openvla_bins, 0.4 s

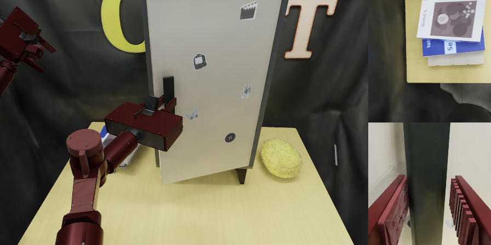R -44 -56 694, 42 -52 74, 91 25 -34, 27. L -490 -224 914, 49 52 70, -10 83 -55, 92. Camera 850, 0 -81 -58

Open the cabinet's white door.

158 155 91 127 121 122 73 128 128 128 128 128 128 255
